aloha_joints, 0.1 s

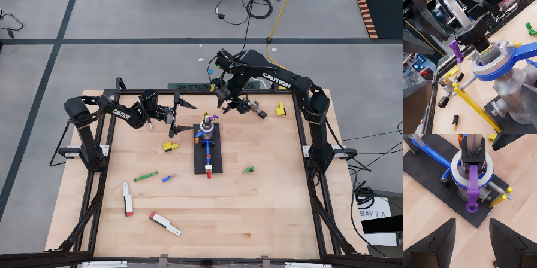R joints -36 119 112 -75 -29 -73, 186 -66 170, -31 39 -87, 78 62 0, 31. L joints 38 106 36 58 44 49, 167 54 127, -11 -98 -15, -75 18 -64, 79. Camera -300 -2 1023, 40 2 -92, 1 -100 -2
[0.667, 1.853, 0.623, 1.019, 0.761, 0.857, 0.98, -0.636, 2.077, 1.954, -1.309, -0.505, -1.267, 0.38]

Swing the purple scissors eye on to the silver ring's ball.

[0.667, 1.853, 0.623, 1.021, 0.761, 0.855, 0.99, -0.636, 2.077, 1.954, -1.309, -0.505, -1.267, 0.38]
